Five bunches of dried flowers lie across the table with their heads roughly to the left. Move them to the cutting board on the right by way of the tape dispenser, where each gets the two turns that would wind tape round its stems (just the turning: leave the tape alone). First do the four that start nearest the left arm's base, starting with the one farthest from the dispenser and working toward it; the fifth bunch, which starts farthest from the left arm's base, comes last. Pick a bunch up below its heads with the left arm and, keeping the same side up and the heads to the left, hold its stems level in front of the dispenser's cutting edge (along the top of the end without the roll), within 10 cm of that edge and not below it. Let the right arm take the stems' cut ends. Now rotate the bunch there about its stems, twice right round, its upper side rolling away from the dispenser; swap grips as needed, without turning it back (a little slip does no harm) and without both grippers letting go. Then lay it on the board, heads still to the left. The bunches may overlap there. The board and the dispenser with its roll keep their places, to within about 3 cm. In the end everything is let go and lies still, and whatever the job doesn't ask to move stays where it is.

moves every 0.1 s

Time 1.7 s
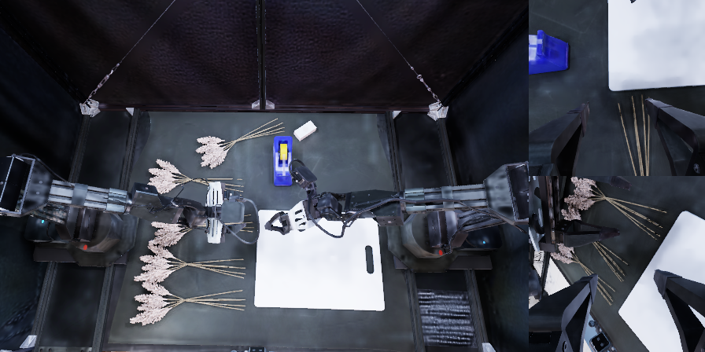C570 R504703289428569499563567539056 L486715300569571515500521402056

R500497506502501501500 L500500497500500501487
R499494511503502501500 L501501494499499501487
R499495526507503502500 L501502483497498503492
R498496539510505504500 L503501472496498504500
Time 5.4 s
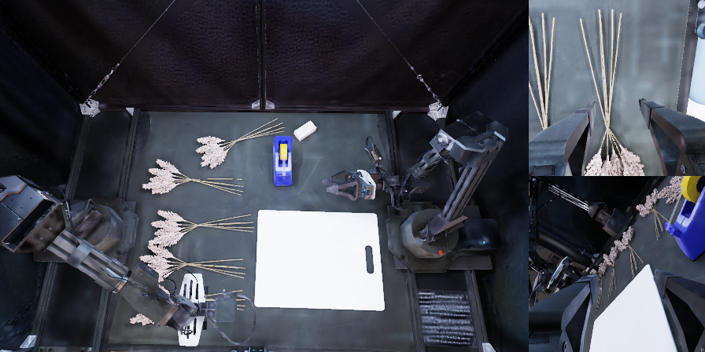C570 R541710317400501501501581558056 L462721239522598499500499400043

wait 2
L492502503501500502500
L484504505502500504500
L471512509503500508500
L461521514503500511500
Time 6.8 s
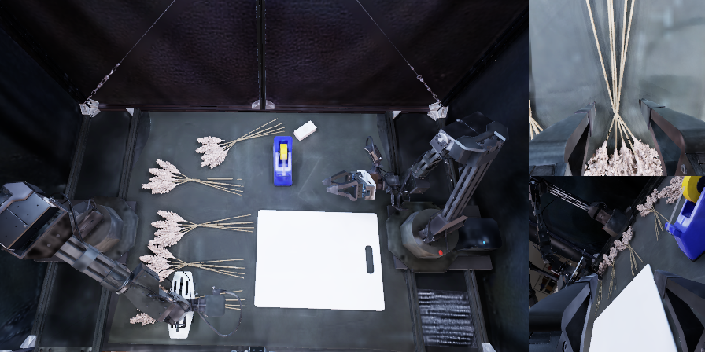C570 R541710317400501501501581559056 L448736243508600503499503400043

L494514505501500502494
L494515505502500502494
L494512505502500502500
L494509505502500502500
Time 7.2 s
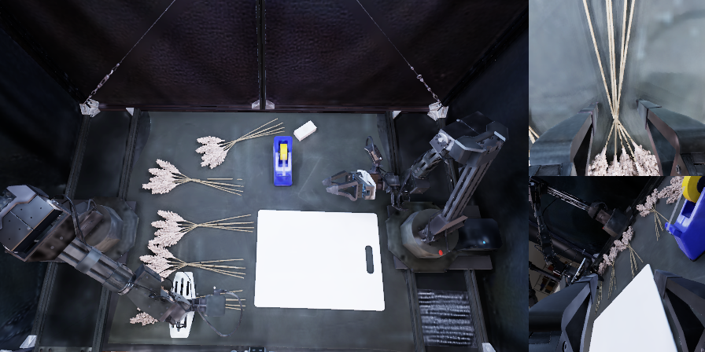C570 R541710317400501501501581559056 L448738242508600503499503400038

L494507505
L494507506502500503500
L494507505
L495506504
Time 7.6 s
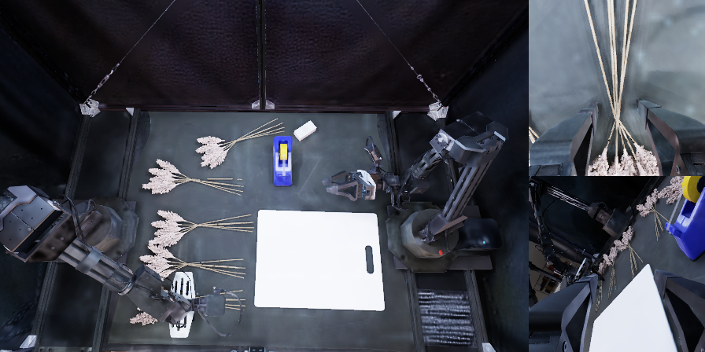C570 R541710317400501501501581559056 L448739243507600503499503400038

L496504504
L497504504
L498504503
L497504503
L498504503
L497504503
L497504503
L497504503
L497503503
L498503503
L497504503
L497504503501500501463
L497504504501500501463
L498494505501500501477
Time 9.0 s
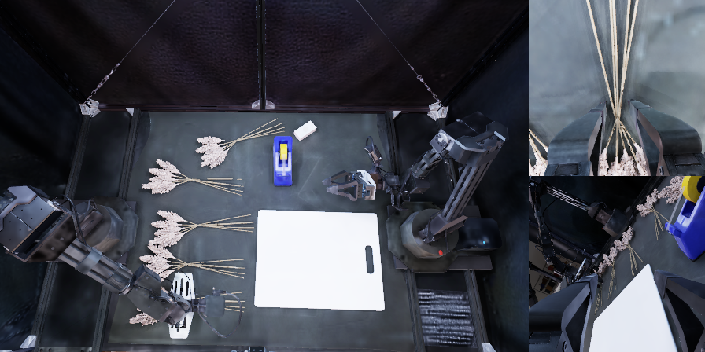C570 R541710317400501501501581558056 L448739242508600503499503400021

L498483504501499501480
L499458504501499501480
L504435502499500500480
L513420508
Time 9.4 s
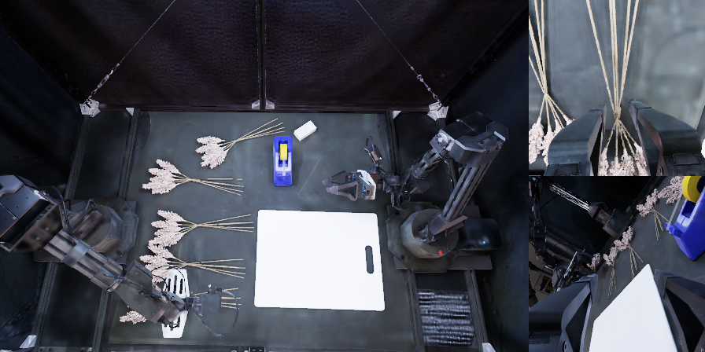C570 R541710317400501501501581558056 L445726245504600506498506400021

L520415516497500498490
L533433538496498498490
L543452554495498498490
L551474566495498498490
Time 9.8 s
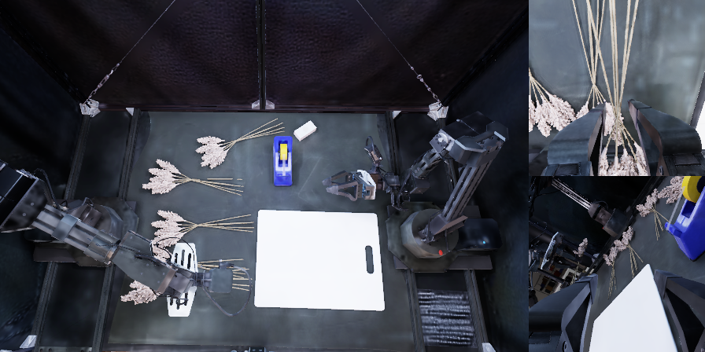C570 R541710317400501501501581558056 L453707256503600503497503400021

L554485569495498497490
L554495569494498497490
L554499570494498498490
L555501571494498498490
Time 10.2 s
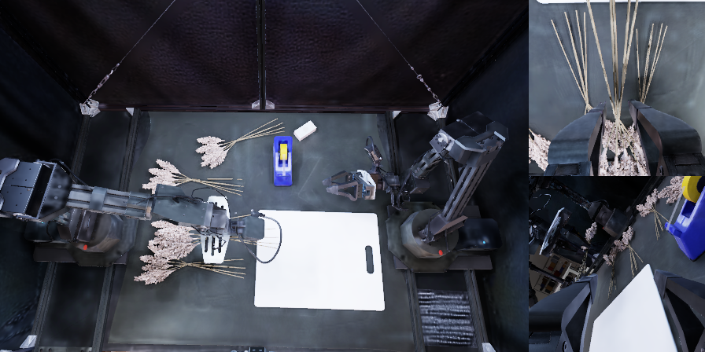C570 R541710317400501501501581558056 L470706281504600498498498400021

L555503571494498498490
R503500505 L554504570494498497490
R506499509 L553503570495498497490
R509499513 L547500562496499497490
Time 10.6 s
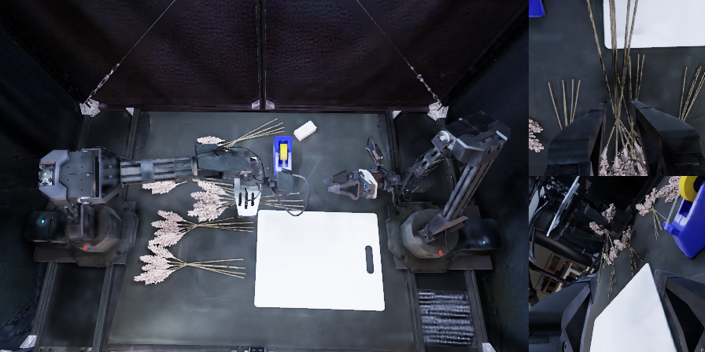C570 R542711318400502501502582557056 L489710309503600491500491400021

R509499514501501501500 L541499553496499497490
R505498510 L531497538497499496490
R502498505 L524493528498500496490
R500499502 L515490516499500496490
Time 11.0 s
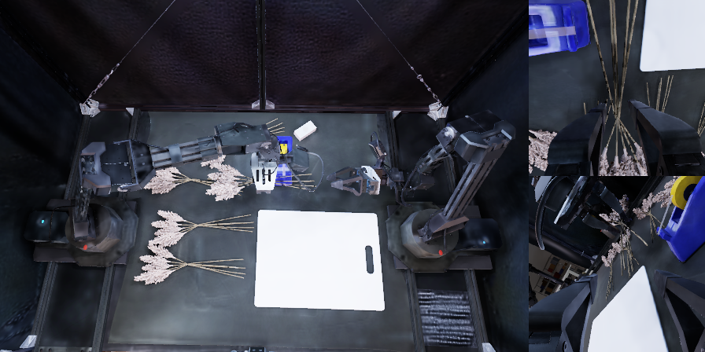C570 R544711321400501502502582558056 L498713322502599488501488401021

R500499502 L510489508500500497490
R500498503 L507488504500500496490
R500499503 L506488503500500496490
R500499502 L505488502500500496490
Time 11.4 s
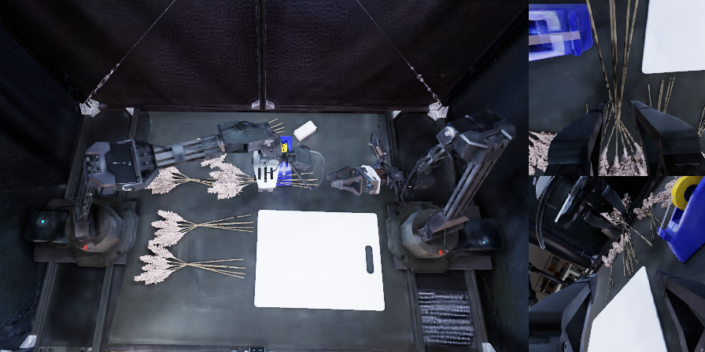C570 R544710321400501501502581558056 L499713322502599487501487401021

L505488503501500496490
L504489504501500496490
L503491503
L502492501
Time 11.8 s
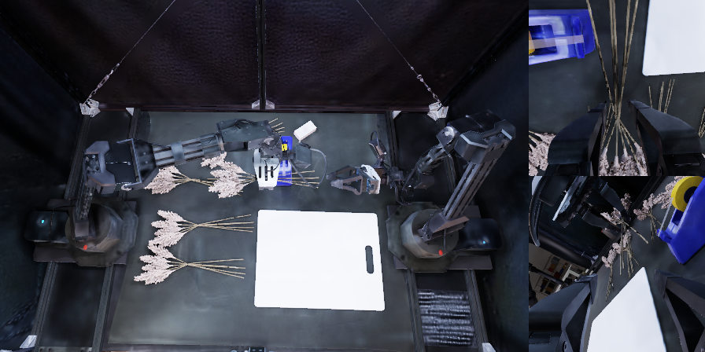C570 R544710321400501501501581558056 L500712323505599488500488401021

L501494500
L501497500
hold
hold
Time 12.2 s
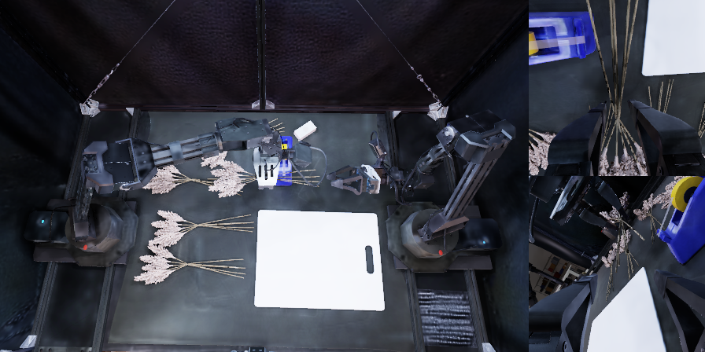C570 R544710322400501501501581558056 L500710323506599488500488401021

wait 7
R481499499478500501500 L500500496
R462499497456499503500 L500500493
R453499492450497503490 L499501492
R456499494453497501490 L498502490
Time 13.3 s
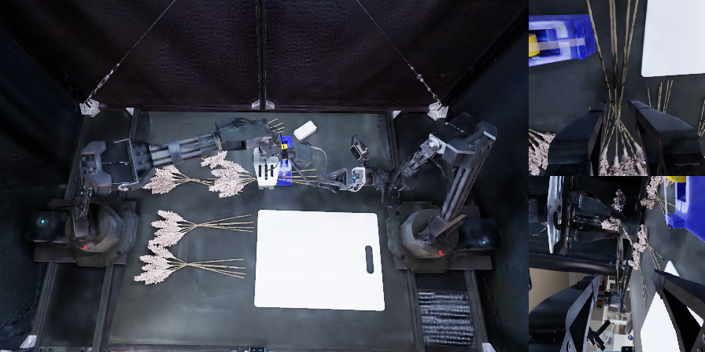C570 R533710320400499500499599510049 L500709323507599489500489401021

R472499500472499500484 L498503491
R484498502489500500489 L497504493
R493497502498501501486 L497504495
R497498501500501500491 L498504495
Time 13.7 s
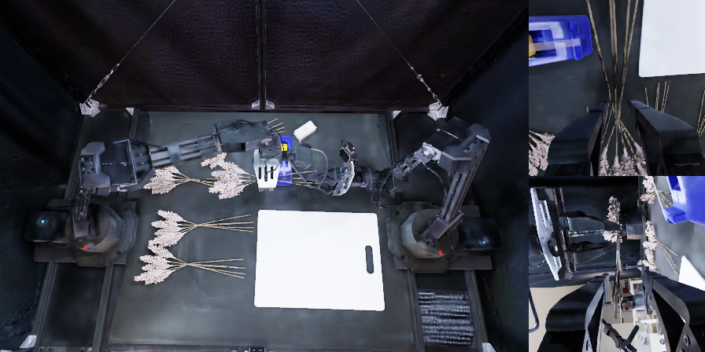C570 R527710321400500501500600492030 L500709322507599489500489401021

R498498499501500500495 L498504495
R499498497 L497505496
R499498497501499501472 L497503497
R499498498501499501472 L499502499
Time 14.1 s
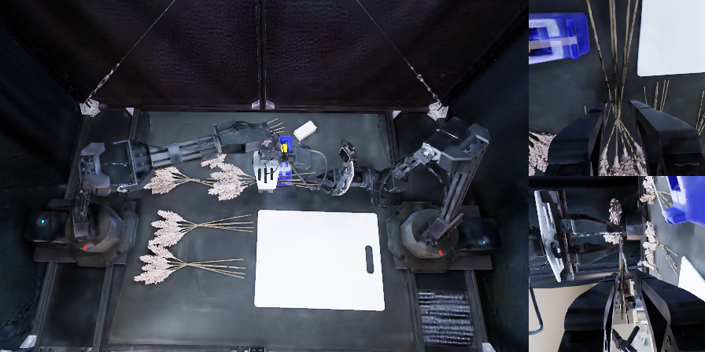C570 R527710321400499501499600492009 L500710321506599488500488401021

R499498498501499501486
hold
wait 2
L500500499500500500536
R499499500502500500496 L500500499500500500536
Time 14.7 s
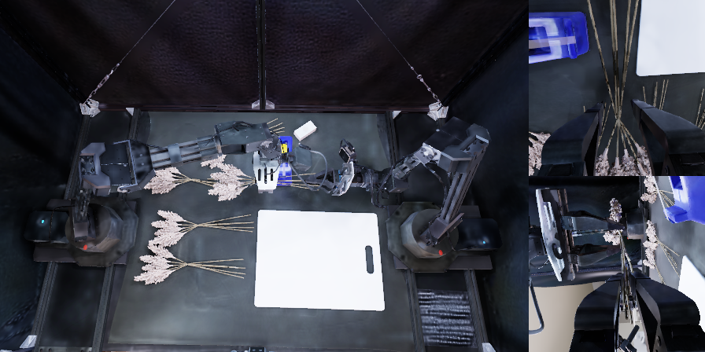C570 R527710321400499501499600493004 L500710321506599488500488401027

R499499500510500500496 L500500500500500500529
R500500501517501500496 L500500500500500500509
R500499502555502500496 L497502499484496491500
R500500502575502500496 L497503500484496491500
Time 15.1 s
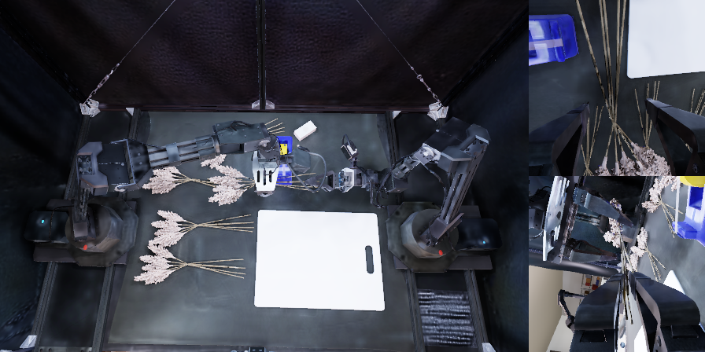C570 R527710320400499500499597525004 L500711318508598482499482402055

R501500502592503500496 L495501507474492485500
R501500503588503500496 L496501505481494489500
R501499505595504500496 L498499504475494492500
R502499505588504500496 L499499501483497496500
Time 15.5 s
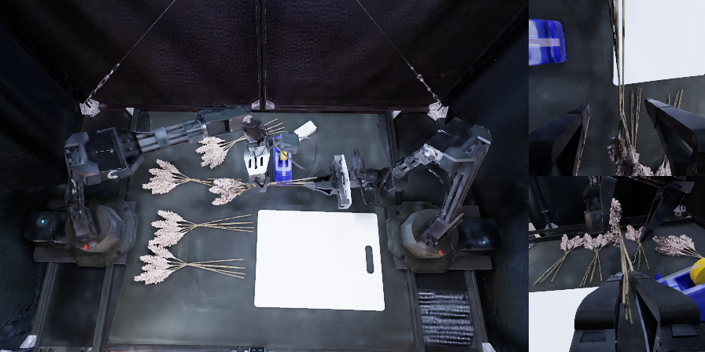C570 R527710319400498499499510599004 L499710319523588460502458409055

R502499504593504500496 L498503499475498497500
R502499504587503500496 L499506501482499498500
R502500504592504499496 L499505503476499500500
R502500504586504500496 L500503502483499500500
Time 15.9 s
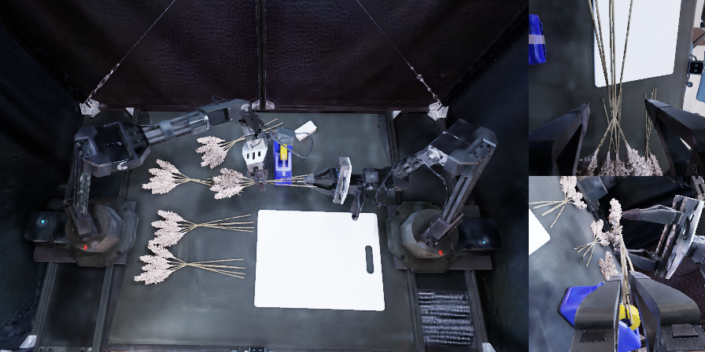C570 R526710320400497499502404529004 L498711318526574438503435424055

R502501503591504500496 L500502502476500499500
R503502500586503499496 L502501503483499499500
R503502500560503499496 L501502504490499499485
R503501499536502499496 L502500505497500498485
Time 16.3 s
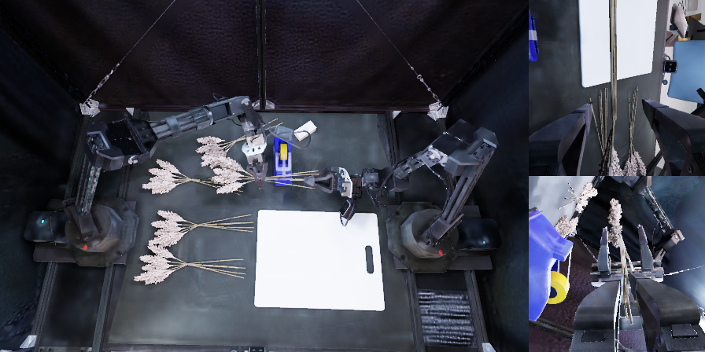C570 R526710321400497499503424435004 L498711318526563427503424436045

R503502499515501499496 L502501502498500498460
R502502499504501499496 L502502504498500499460
R502502500 L502503504499500499473
R502502500 L501502504499500499493
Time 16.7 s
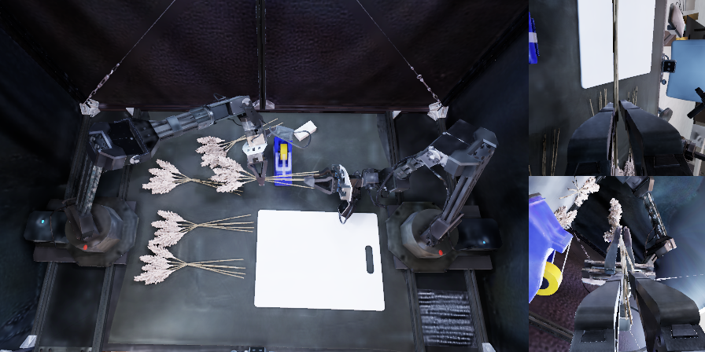C570 R526710321400497499502431428004 L498711318526562426502423437002

R503502499 L500500503
R503502499497501499496
R502501500
R501501500498500500540
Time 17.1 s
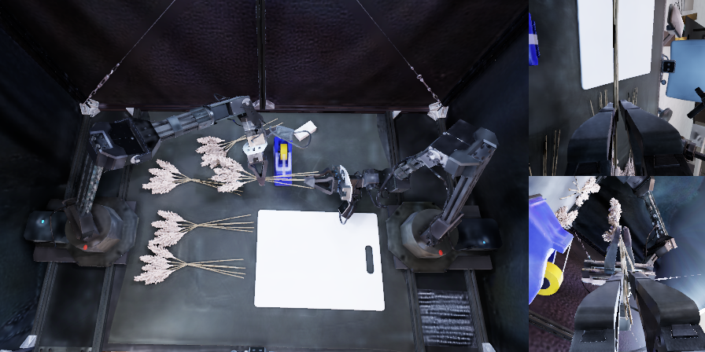C570 R527710321400498499502430428004 L498711318526561425502422437002

R502501500499500500540 L500500502
R510501500498500499540
R517501501497500500522
R531501502485501500508 L501500498502501500499
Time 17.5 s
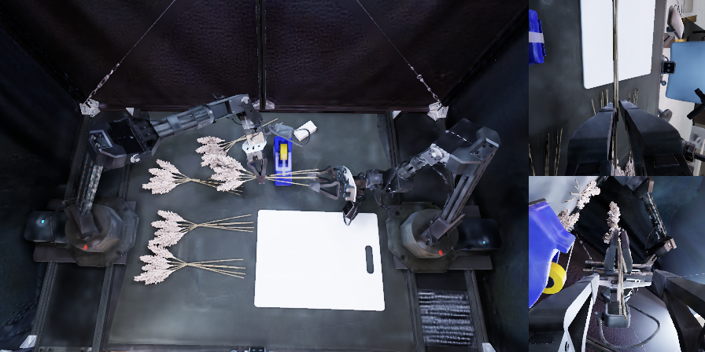C570 R531710320400498499502427432054 L498711320527561426503422437002

R540500502473500501500 L501500498504501500499
R529500501439499500500 L500500498516501500499
R514500501411498500500 L500500498527501500499
R503500496397497501500 L500497496542502500499
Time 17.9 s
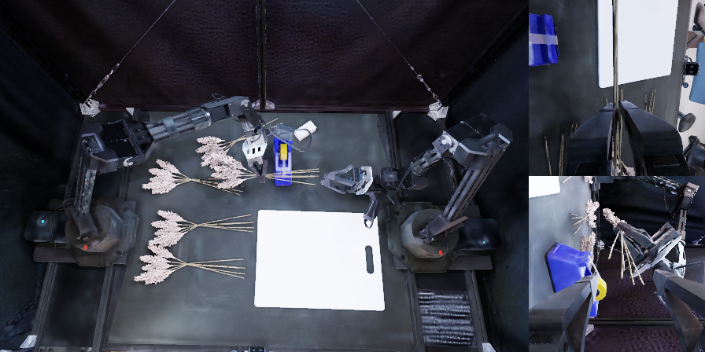C570 R539710321400498500502401511054 L498712321527576441503438421002

R501501498394497501500 L499498497552502500499
R500501501394498500500 L499498498559503500499
R500501501394498500500 L499498500562503499499
R500501503395498501500 L499498502562504499499
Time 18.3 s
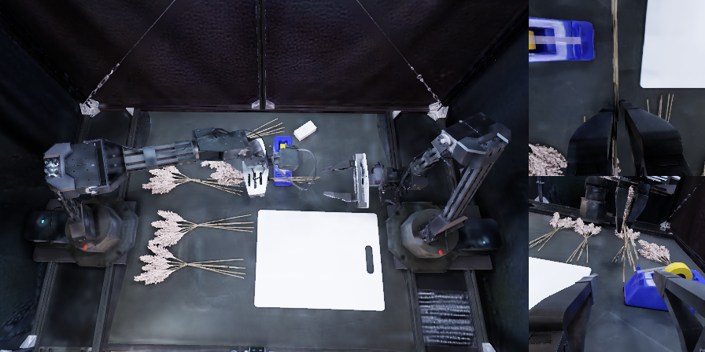C570 R539710320400498500501478597054 L499712321525597494504493400002

R500502503395498501500 L499496504562505499499
R500502504395498500500 L500496505555505500499
R500501503395498500500 L500494506549505500499
R500501503426499500500 L500497505534504500499
